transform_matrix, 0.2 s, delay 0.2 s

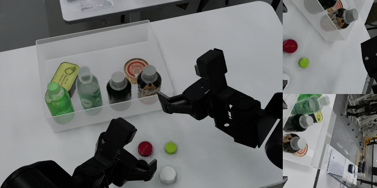R 570 -143 196, 82 38 -42, 42 -91 0, 106. L 469 -30 95, 49 -59 -65, -77 -64 0, 106. Camera 157 35 867, 50 -12 -85, -24 -97 0
right matrix: 0.379 0.421 0.824 0.570 0.180 -0.907 0.381 -0.143 0.908 0.004 -0.419 0.196; gripper: 0.106
left matrix: 0.410 -0.771 0.487 0.469 -0.502 -0.636 -0.586 -0.030 0.762 -0.004 -0.648 0.095; gripper: 0.106

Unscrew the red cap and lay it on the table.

right matrix: 0.382 0.420 0.823 0.569 0.181 -0.907 0.379 -0.144 0.906 0.004 -0.423 0.194
left matrix: 0.409 -0.772 0.487 0.469 -0.502 -0.636 -0.586 -0.030 0.762 -0.005 -0.648 0.095
